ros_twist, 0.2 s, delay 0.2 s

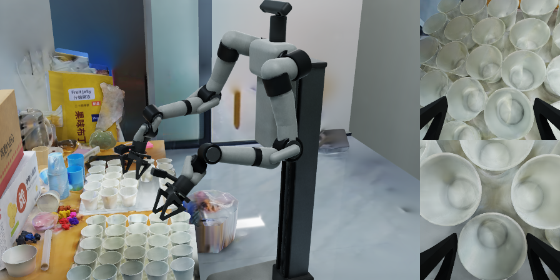R 568 -146 68, 36 22 -91, 54 -84 0, 70. L 565 293 123, 75 17 -64, 2 -97 -24, 87. Base. Camera 865 1554 832, -32 -88 -34, -94 35 0

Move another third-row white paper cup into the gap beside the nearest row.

right_twist: {linear: {x: 0.002, y: 0.001, z: 0.001}, angular: {x: 0.00, y: 0.00, z: 0.00}}
right_gripper: {position: 0.064}
left_twist: {linear: {x: 0.000, y: 0.000, z: 0.000}, angular: {x: 0.00, y: 0.00, z: 0.00}}
left_gripper: {position: 0.088}
cmd_vel: {linear: {x: 0.000, y: 0.000}, angular: {z: 0.00}}
